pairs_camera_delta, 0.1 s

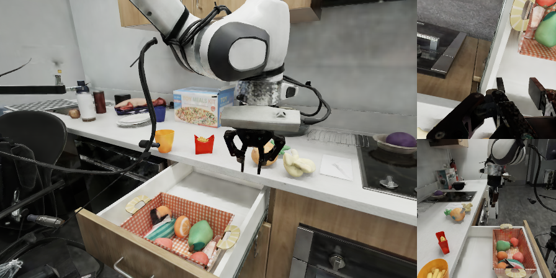R 104 70 533, 1 89 46, -97 -10 22, 36. Camera 551, -1 -93 -36

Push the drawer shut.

position x=-39 y=+16 z=-24 rotation rx=-0.3 ry=+2.2 rz=-0.2 grip=-1
